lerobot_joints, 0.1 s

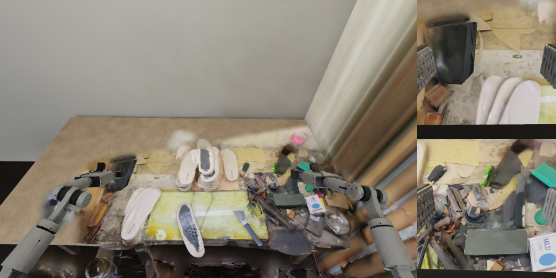R joints -98 97 111 -98 25 46 -13, 595 -426 290, 72 2 -70, 1 -100 -2, 81. L joints 76 105 -94 -79 9 44 -19, 592 430 293, 73 -1 -69, 1 -100 3, 81. Torso joints 334. Base. Camera 57 1 1038, 71 0 -71, 0 -100 0
{"right_j1.pos": -98.2, "right_j2.pos": 96.7, "right_j3.pos": 111.4, "right_j4.pos": -98.0, "right_j5.pos": 25.4, "right_j6.pos": 45.7, "right_j7.pos": -12.6, "right_grip.pos": 100, "left_j1.pos": 75.6, "left_j2.pos": 104.7, "left_j3.pos": -94.3, "left_j4.pos": -79.4, "left_j5.pos": 8.9, "left_j6.pos": 43.6, "left_j7.pos": -19.1, "left_grip.pos": 100, "t1.pos": 334.0, "forward.pos": 0.0, "left.pos": 0.0, "turn_left.pos": 0.0}

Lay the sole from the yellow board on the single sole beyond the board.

{"right_j1.pos": -98.2, "right_j2.pos": 96.7, "right_j3.pos": 111.1, "right_j4.pos": -98.0, "right_j5.pos": 25.0, "right_j6.pos": 45.7, "right_j7.pos": -12.3, "right_grip.pos": 100, "left_j1.pos": 75.6, "left_j2.pos": 104.7, "left_j3.pos": -94.3, "left_j4.pos": -79.4, "left_j5.pos": 8.9, "left_j6.pos": 43.6, "left_j7.pos": -19.1, "left_grip.pos": 100, "t1.pos": 334.0, "forward.pos": 0.0, "left.pos": 0.0, "turn_left.pos": 0.0}
